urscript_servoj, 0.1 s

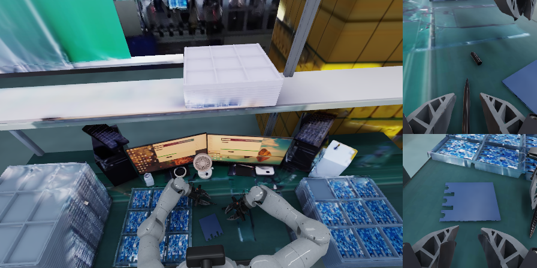R joints -17 -24 -7 -96 40 -7 62, 336 -149 88, -19 70 -69, 97 26 0, 30. L joints 38 -74 -34 -46 -14 -5 -77, 457 -37 38, -22 -79 -57, -97 26 1, 30. Camera -51 -6 1248, 68 -1 -73, -5 -100 -4
servoj([-0.2930, -0.4197, -0.1255, -1.6668, 0.6926, -0.1262, 1.0873]) # right
rq_move(159) # right
servoj([0.6570, -1.2909, -0.5912, -0.8025, -0.2409, -0.0876, -1.3497]) # left
rq_move(159) # left

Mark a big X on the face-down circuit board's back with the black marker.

servoj([0.6282, -1.2214, -0.6161, -0.9083, -0.2646, -0.0154, -1.3963]) # left
